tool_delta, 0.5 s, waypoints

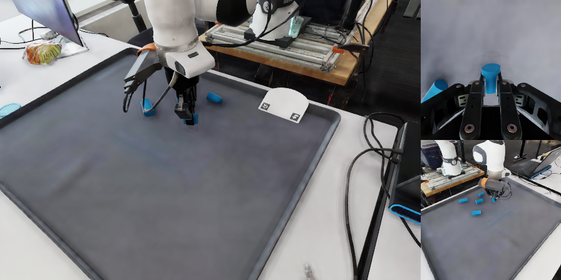R -80 437 505, 1 100 1, -15 1 -99, 17. Camera 474, -5 72 70, 100 6 0

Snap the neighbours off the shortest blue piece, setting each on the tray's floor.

R498507519500499502483
